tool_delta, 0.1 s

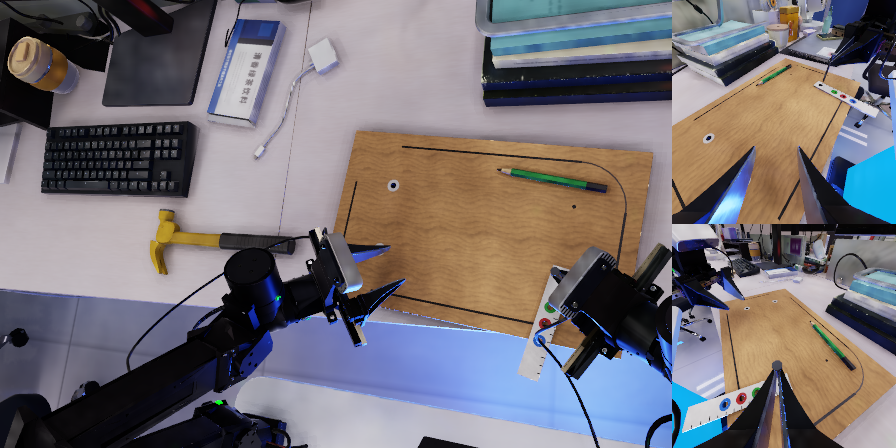R -58 746 116, -70 39 60, 65 0 76, 4. L -277 758 148, 81 46 35, 40 1 -92, 47. Camera 830, -41 88 25, 91 42 0

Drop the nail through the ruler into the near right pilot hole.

R500500500500500500496 L500500500500500500499
